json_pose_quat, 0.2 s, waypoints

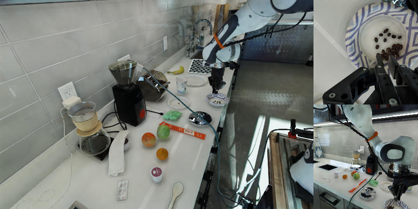R 430 -408 84, -2 1 -100, -78 62 2, 16. Camera 303 535 593, 43 -72 -54, -88 -47 -7
{"arm": {"position": [0.430, -0.408, 0.084], "rotation": [0.004, 0.433, -0.901, -0.010], "gripper": 0.016}}

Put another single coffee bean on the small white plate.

{"arm": {"position": [0.401, -0.429, 0.070], "rotation": [0.000, 0.461, -0.887, -0.001]}}
